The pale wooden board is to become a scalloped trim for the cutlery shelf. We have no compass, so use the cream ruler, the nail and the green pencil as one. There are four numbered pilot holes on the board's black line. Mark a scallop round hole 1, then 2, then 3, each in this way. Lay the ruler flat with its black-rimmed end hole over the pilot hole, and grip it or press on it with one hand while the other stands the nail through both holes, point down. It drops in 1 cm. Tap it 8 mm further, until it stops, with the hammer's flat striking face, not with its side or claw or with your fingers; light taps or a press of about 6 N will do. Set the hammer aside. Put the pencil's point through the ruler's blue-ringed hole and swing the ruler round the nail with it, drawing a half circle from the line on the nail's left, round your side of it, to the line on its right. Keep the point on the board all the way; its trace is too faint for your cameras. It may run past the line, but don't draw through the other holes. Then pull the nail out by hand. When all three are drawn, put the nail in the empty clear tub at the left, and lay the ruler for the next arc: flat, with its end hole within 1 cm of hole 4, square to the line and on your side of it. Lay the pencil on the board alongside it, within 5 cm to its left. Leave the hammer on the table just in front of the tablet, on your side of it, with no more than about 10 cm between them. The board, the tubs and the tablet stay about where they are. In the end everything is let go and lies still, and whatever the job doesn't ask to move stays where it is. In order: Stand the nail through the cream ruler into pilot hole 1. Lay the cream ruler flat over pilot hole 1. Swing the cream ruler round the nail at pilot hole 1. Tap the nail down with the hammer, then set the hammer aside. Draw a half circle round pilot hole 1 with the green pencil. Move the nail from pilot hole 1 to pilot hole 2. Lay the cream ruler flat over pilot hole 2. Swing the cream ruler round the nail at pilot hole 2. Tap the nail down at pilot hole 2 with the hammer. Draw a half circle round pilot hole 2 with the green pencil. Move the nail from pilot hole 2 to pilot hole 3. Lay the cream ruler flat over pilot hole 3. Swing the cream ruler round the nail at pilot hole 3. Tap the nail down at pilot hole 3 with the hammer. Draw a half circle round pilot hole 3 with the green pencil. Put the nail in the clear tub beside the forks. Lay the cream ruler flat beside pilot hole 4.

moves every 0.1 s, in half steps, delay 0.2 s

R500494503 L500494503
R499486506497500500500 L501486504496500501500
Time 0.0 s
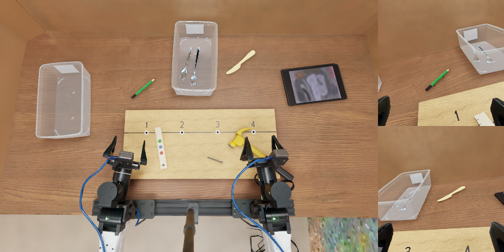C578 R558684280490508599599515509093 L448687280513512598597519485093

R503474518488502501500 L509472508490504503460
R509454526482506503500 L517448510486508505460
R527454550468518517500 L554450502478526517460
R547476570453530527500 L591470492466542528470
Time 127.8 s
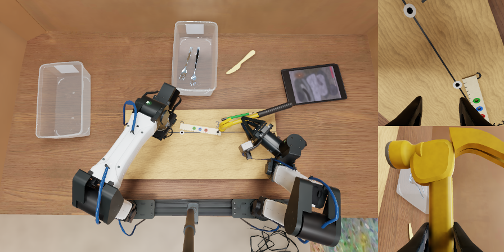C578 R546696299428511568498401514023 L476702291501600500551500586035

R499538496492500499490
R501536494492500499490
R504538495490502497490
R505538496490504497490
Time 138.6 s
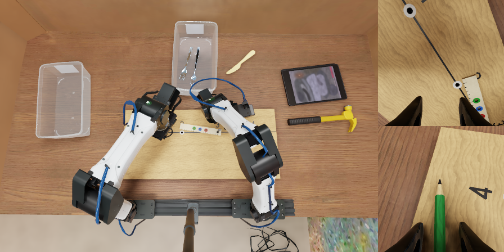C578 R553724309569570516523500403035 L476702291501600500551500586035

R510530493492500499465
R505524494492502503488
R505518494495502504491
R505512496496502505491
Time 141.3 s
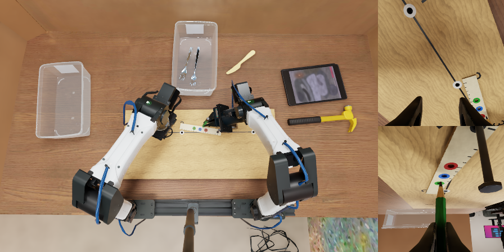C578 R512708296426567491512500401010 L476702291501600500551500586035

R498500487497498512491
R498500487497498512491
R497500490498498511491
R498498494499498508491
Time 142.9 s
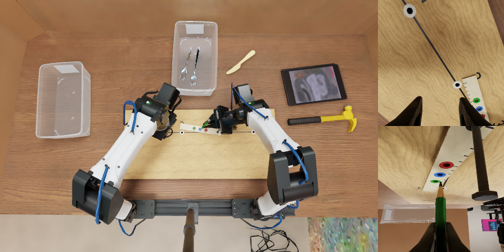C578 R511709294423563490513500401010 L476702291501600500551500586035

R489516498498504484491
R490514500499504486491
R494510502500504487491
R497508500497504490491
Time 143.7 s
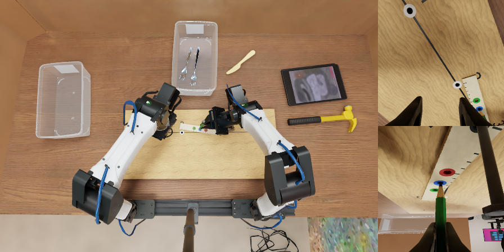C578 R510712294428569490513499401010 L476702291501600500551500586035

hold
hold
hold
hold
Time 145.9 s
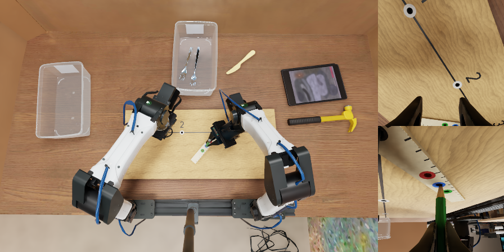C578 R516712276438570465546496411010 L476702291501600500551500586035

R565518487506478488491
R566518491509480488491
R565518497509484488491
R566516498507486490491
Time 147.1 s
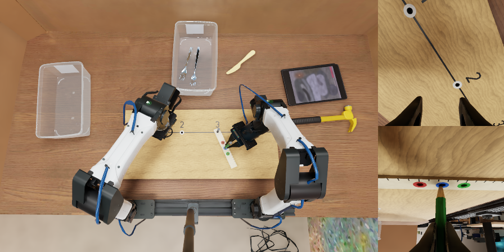C578 R536712276440572466548498412010 L476702291501600500551500586035

R551510535505524494491
R549510539504528495491
R544510542504530495491
R542510546504532495491
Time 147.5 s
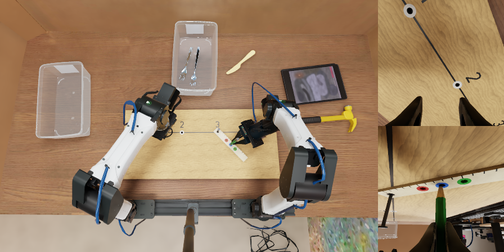C578 R541712279435572474536499407010 L476702291501600500551500586035

R536510548502534496491
R533508550502534496491
R528508551502534496491
R527508552503532498491
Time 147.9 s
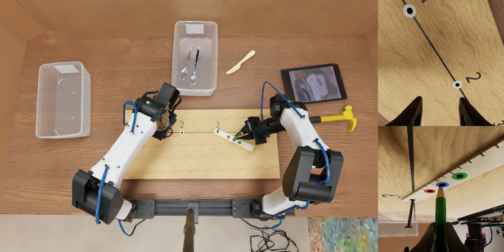C578 R544712285431571485520499402010 L476702291501600500551500586035

R521508552502530496491
R514508552502526496491
R507506547502524499491
R503504545503522500491
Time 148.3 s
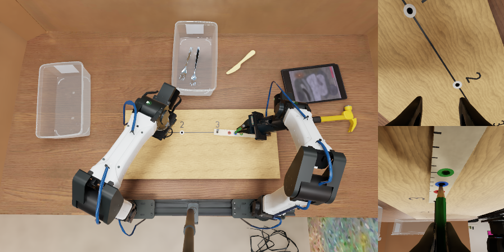C578 R545712292429570496504498400010 L476702291501600500551500586035

R502492529502516506491
R498482511498510514491
R501474504500508513491
R501466504504508515491
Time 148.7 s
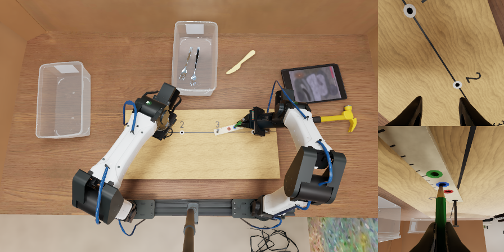C578 R545712297428569503496500400010 L476702291501600500551500586035

R501456504505508506491
R501448504508508497491
R501452504508506497491
R502468503505506496491
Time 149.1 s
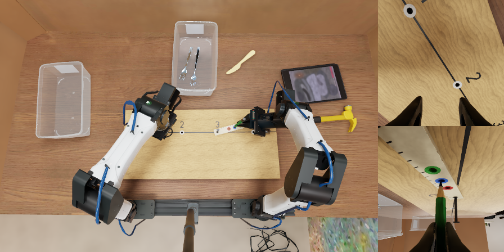C578 R545709297427569505493501400010 L476702291501600500551500586035

R501484502
R498486501
R500486503
R500484503
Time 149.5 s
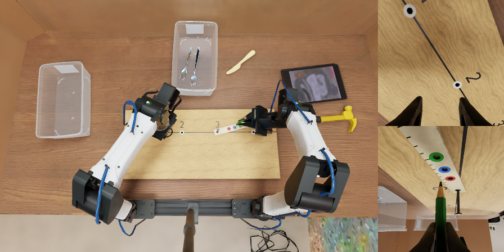C578 R546707297429570507491501400010 L476702291501600500551500586035

R500486503
R498488501
R498492501
R498494501
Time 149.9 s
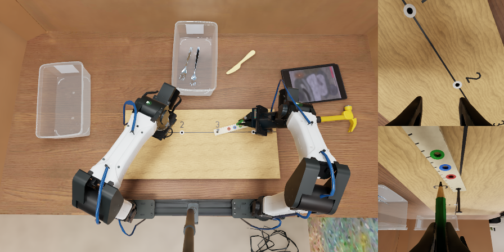C578 R546706297430570508491503400010 L476702291501600500551500586035

hold
hold
R500498503
hold
hold
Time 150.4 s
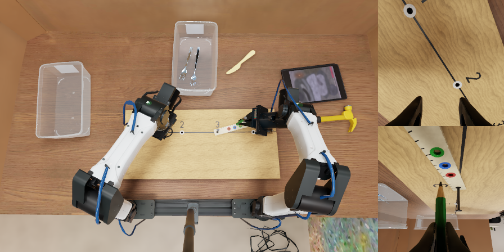C578 R546705297429570508491503400010 L476702291501600500551500586035

hold
R503496498510492493491 L500500500500500500524
R506494491519484486491 L500500500500500500524
R510494477541464464491 L500502500500500500511
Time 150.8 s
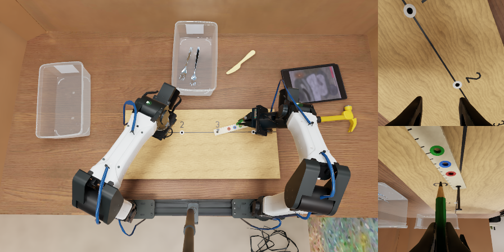C578 R546705297429570509491503400010 L476702291501600500551500586047

R516500461559448446491
R523514450570432430491
R531526447573426421491
R536540448571422412491
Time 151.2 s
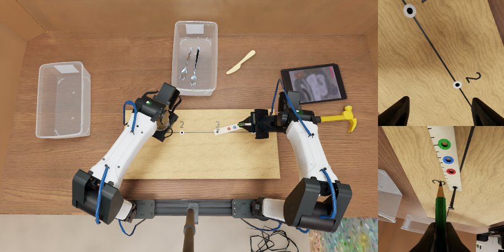C578 R546701292440578517513530405010 L476702291501600500551500586058

R541546447569420409491
R545550449565420404491
R546550451565422399491
R547554455562424396491
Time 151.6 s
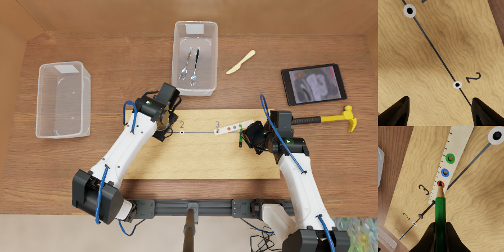C578 R547705284464587534561550438010 L476702291501600500551500586058

R547556460561428395491
R548564467551440402491
R544568472543450411491
R541572482526468431491
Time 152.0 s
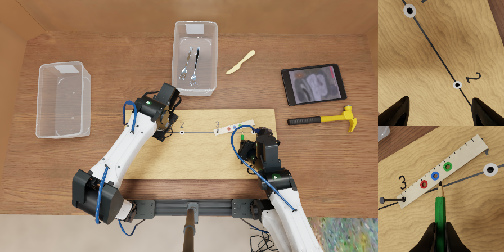C578 R549711277481581556592534481010 L476702291501600500551500586058

R535572486512482449491
R528556491502494466491
R523548488495498476491
R521530492497500482514
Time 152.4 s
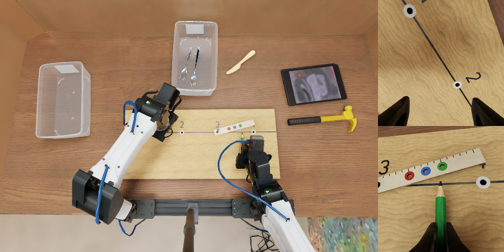C578 R552719276491572568600509503010 L476702291501600500551500586058

R518520494496502485511
R517518492498502487508
R517516492496502488500
R515516494497502490500
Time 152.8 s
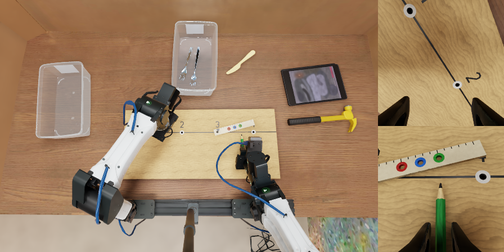C578 R553722275493573568600505504021 L476702291501600500551500586058

R515516494497502490500
R512504493497502490500
R509490496497500492500
R508470504490488487525
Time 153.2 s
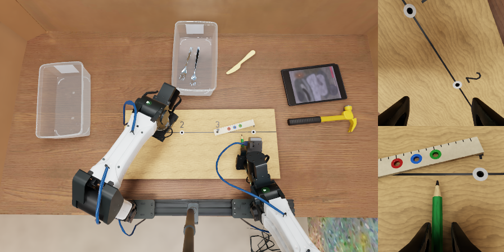C578 R554723275496574567600502504021 L476702291501600500551500586058

R506446521485478484525
R497440547475448476512 L520502497
R488448564464420475500 L545502497502502499500
R482468566457394482500 L594504499504500495500
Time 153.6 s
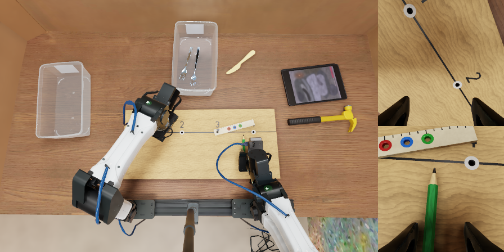C578 R558720274500583556599492511045 L476702291501600500551500586058

R478478564458378494500 L638506504505500494500
R474476569471366514500 L671504512509496488500
R472474573480362533500 L682502514510492487500
R472474576495364554500 L678500512509490486500
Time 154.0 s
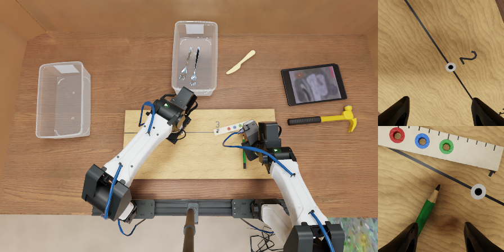C578 R559719281488597519580499559045 L494704290502600501555498584058

R471474579510368570500 L674500510509488486500
R472474576527380582500 L633512508506488491500
R472476576537394590500 L599522506502490496500
R475476564540422577500 L552548506495492504500
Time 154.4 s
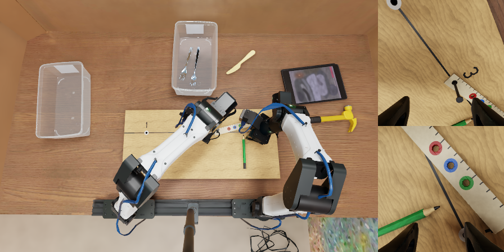C578 R558718290457589487527527592045 L522705291508599506554491584058

R479480556541446562500 L528568507493494508500
R483478538533470540500 L514578505493496510500
R487482530525486526500 L514576505493498510500
R493484520515496516500 L515550506
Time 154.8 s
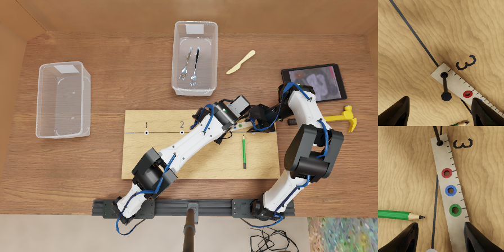C578 R556717296437574478487517598045 L526716291503600501552498586058

R495488516508502514500 L517528510
R498488517506504511500 L517506510
R496490515503506510500 L516502508
R497492512502504509500 L515502506
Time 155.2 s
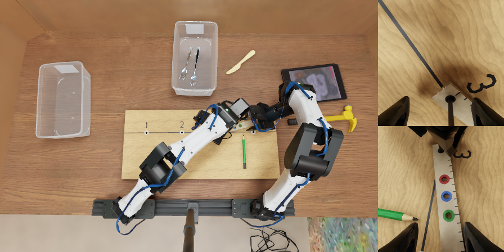C578 R555717297434573480483511598045 L526723291500600498552502586058

R498496507 L515502506
R498498504 L515502506
L515502506
L514500505
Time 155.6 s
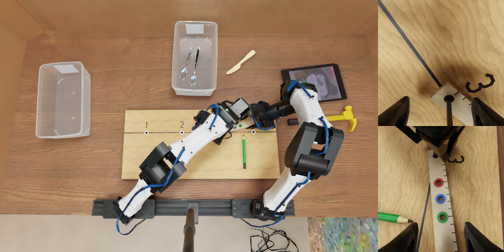C578 R555716299431570482484510598045 L526723291500600498552501586058

L508500501
L507500500
hold
hold
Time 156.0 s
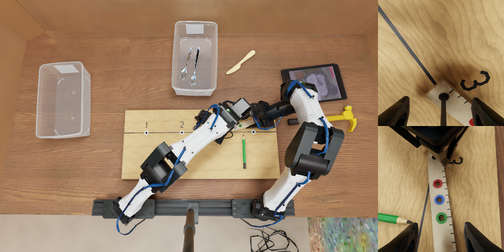C578 R555715299431570482484510598045 L528723291500600500551500586058

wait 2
L498500504
L495500506500498500500
L495500506500498500460
L493500508500498500460
